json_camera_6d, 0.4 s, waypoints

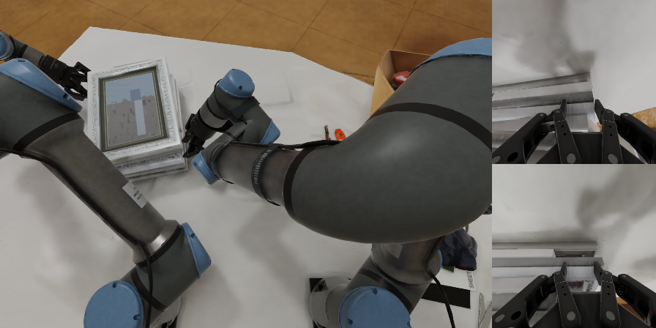R -192 -51 763, -57 44 69, 20 89 -40, 50. L -530 -261 863, 69 32 65, 2 -91 42, 51. Camera 754, 0 -42 -91
{"right": {"position": [-0.192, -0.051, 0.763], "rotation": [0.796, 0.090, 0.599, 0.203, 0.892, -0.403], "gripper": 0.050}, "left": {"position": [-0.530, -0.261, 0.863], "rotation": [-0.724, 0.274, 0.633, 0.021, -0.908, 0.418], "gripper": 0.051}}

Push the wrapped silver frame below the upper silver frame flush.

{"right": {"position": [-0.192, -0.050, 0.761], "rotation": [0.798, 0.097, 0.595, 0.193, 0.894, -0.404], "gripper": 0.050}, "left": {"position": [-0.527, -0.263, 0.863], "rotation": [-0.723, 0.262, 0.640, 0.033, -0.911, 0.411], "gripper": 0.050}}
